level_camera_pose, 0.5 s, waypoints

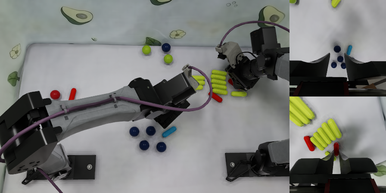R 322 802 328, -25 94 22, 66 0 75, 16. L 54 751 212, 30 91 27, 67 0 -75, 52. Camera 819, 0 94 33, 100 0 0
R581701332475594522566500575016 L514688303530591527567500425052

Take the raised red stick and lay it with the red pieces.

R567680327460591511568521570000 L512676299557568546563499422070
